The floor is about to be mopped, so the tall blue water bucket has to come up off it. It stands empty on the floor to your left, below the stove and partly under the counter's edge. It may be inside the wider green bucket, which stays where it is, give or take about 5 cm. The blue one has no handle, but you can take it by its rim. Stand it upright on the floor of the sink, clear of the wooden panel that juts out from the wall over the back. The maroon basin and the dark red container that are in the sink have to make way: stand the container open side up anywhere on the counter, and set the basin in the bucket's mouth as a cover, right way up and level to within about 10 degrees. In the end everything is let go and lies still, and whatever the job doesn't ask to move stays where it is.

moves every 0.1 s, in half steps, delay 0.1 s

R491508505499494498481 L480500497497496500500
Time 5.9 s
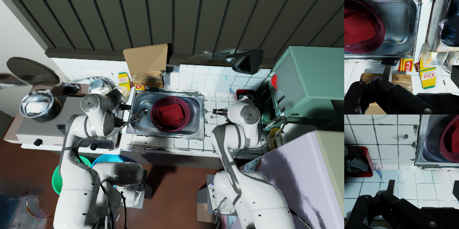C562 R572708363505587550400501508089e580666212 L426712373503589546400499508089e427665223

R483516508496488498481 L461502495496492498500
R463534521491470495484 L411502490490482497500
R444550533488456491494 L369504485486472498500
R427564544485444491500 L334500482482466499500
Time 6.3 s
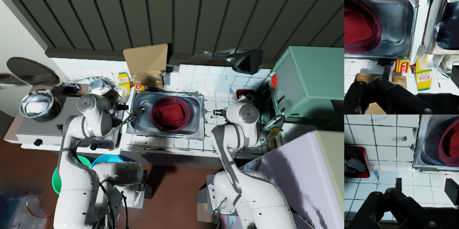C562 R569711364503588547400504499070e582663216 L417713371501590544400501500089e430664224

R421574551481438492500 L317498482479464499500
R416578555481436492500 L311498482476464498500
R416576558480434490500 L308502481475462497500
R414572562480434490500 L313510470474462495500
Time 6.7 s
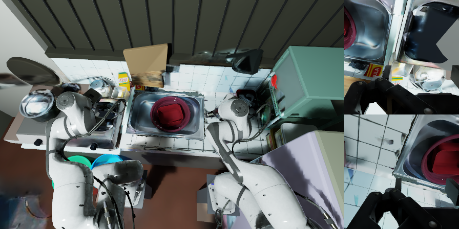C562 R558723369495592539406508468071e587653228 L391713367495593537402503480089e434659230

R412570563480434490500 L314516459472462494500
R412572566480434490500 L324528439471462492500
R412574566480432490500 L333534422473462491500
R413578567481432492500 L350544401474464490500
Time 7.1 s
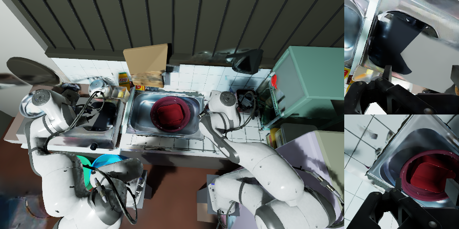C562 R546734374490596527422509439071e589644247 L365718359493597524409504459089e435651241

R411582569481434492500 L365552384476466488500
R410588567483434491500 L386558369477470487500
R409592568485434491500 L401562359479472486500
R406600568487434490480 L419566353480474487500
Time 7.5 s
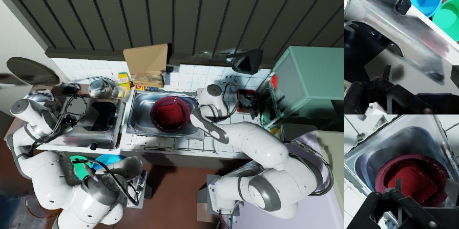C562 R535747381490598514447507416071e584640269 L347728340497599513418505443089e434647247

R406606568488434491480 L431570349482476486500
R407620569490434490483 L440572347483476485500
R407630569493434491492 L446576345483478485500
R407642567497436490500 L447578344483478485500
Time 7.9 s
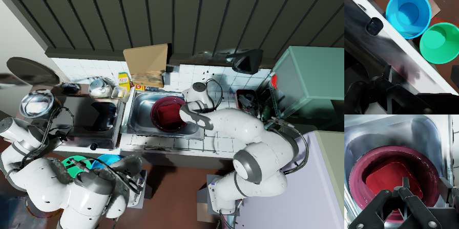C562 R523764387493600505477503403050e574642291 L337739317503600506427506431089e434646250

R409650565501436489500 L449580342483478485500
R415648560504440489500 L447576349485480487500
R420644560505442491500 L441572356486480488500
R435614553505454494500 L443556384485486491500
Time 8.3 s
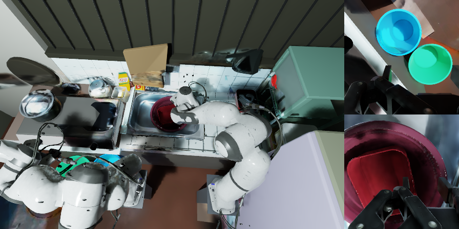C562 R512786393497600503507503400050e563651309 L332751294511599501437508422089e430644255

R448586548506464495500 L450542410488490494500
R467546539506476498500 L461522449490494497500
R478516530504486499500 L470510478494498499500
R486498524506490501500 L478500494
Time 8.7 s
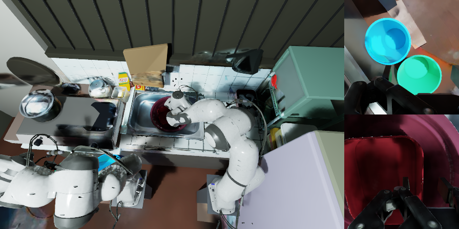C562 R507798396499600503520503402050e557658318 L328757282515599496442505419089e425642260

R489490519506494501500 L481498502
R491492515506494501500 L484496505
R491494512503494500500 L486496505
R495494509 L489496506
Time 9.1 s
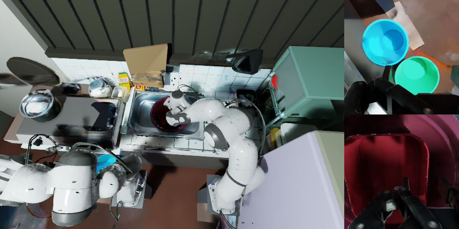C562 R506797398499600505522505403050e557659319 L327757282515599495442505419089e424642262

R495498506 L492498503
L497500502
hold
hold
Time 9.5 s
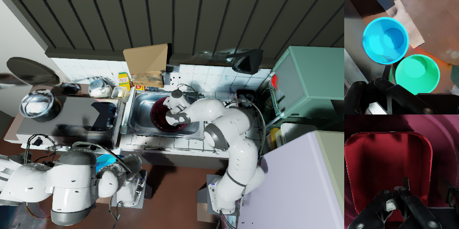C562 R505797399499600505523505403050e557659319 L326757282514599496441505419089e424642263

hold
hold
hold
hold
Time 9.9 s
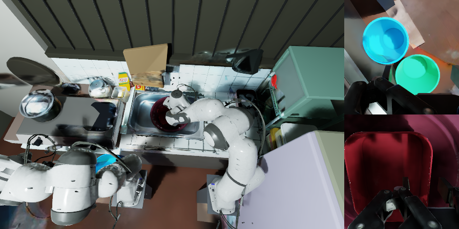C562 R505797399499600505524505403050e557659319 L326757282514599496441505419089e423642263

hold
R493512488 L500518500500500500467
R484526477 L501534502503500500467
R477546467500498500500 L503576500503498500471
R473562465 L507610499504498499481
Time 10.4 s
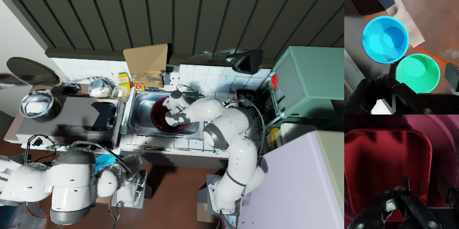C562 R503799397499600504525504403050e556660320 L325760283513599498442506419065e421642266

R481566472 L510644497504498499491
R488564481 L511658494502498499500
R498542491 L507622487
R502532499 L504628476489500499500
